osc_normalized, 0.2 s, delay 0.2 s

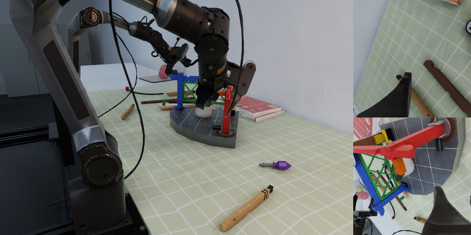R 302 -188 182, 43 59 -69, -64 -34 -69, 29. L 480 295 162, 69 3 -72, -65 -41 -64, 77. Camera -46 -676 337, 42 84 -34, 89 -45 0

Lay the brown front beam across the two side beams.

[0.000, 0.000, 0.000, 0.000, 0.000, 0.000, 0.40, -0.025, 0.083, -0.086, -0.146, 0.056, 0.166, -0.57]
